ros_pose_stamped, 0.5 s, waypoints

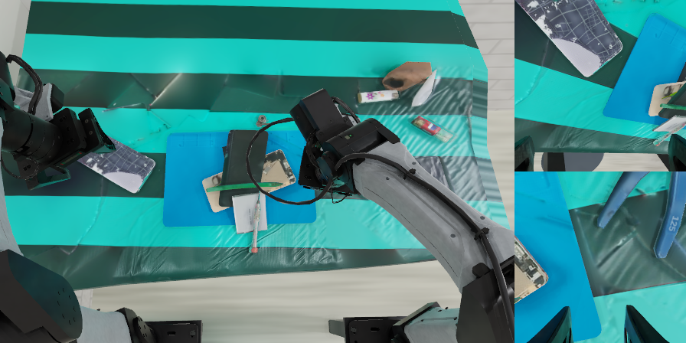R 280 -99 79, 19 -3 -98, -20 -98 -1, 34. L 288 295 170, 7 -27 -96, 40 -87 28, 86. Camera 53 27 814, 31 -1 -95, -2 -100 0
right_pose: {position: {x: 0.2801, y: -0.0993, z: 0.0788}, orientation: {x: 0.991, y: -0.099, z: 0.094, w: 0.004}}
right_gripper: {position: 0.0341}
left_pose: {position: {x: 0.2881, y: 0.2945, z: 0.1696}, orientation: {x: 0.968, y: 0.206, z: 0.007, w: 0.143}}
left_gripper: {position: 0.0856}

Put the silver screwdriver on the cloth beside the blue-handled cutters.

right_pose: {position: {x: 0.1776, y: 0.0267, z: 0.0965}, orientation: {x: 0.987, y: -0.065, z: 0.144, w: 0.011}}
right_gripper: {position: 0.0351}
left_pose: {position: {x: 0.2882, y: 0.2943, z: 0.1698}, orientation: {x: 0.968, y: 0.206, z: 0.007, w: 0.143}}
left_gripper: {position: 0.0854}
